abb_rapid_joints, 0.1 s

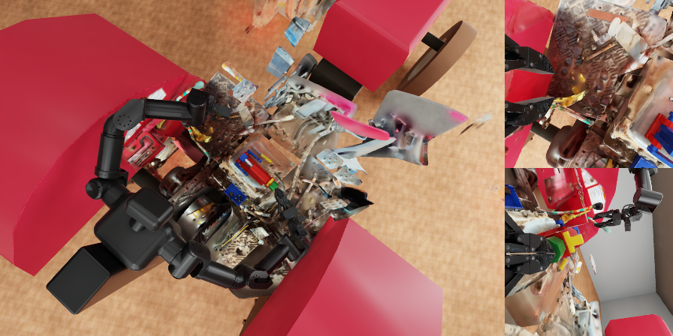R joints -22 -56 30 -61 -64 -9 77, 484 -327 182, 39 92 -9, 88 -40 -24, 0. L joints 59 159 58 -80 53 71 -64, 513 199 262, -10 11 -99, -91 -41 5, 42. Camera 324 -289 1586, 12 10 -99, 66 -76 0
T_ROB_R: MoveAbsJ [-22.0,-55.7,29.6,-60.6,-63.6,-9.1,77.0], vmax, fine, tool0;
T_ROB_R: g_MoveTo 0.0;
T_ROB_L: MoveAbsJ [58.9,159.0,57.8,-80.2,53.0,71.0,-63.8], vmax, fine, tool0;
T_ROB_L: g_MoveTo 42.4;

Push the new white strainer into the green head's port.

T_ROB_R: MoveAbsJ [-23.2,-55.1,29.5,-56.9,-63.4,-9.6,80.0], vmax, fine, tool0;
T_ROB_L: g_MoveTo 42.6;
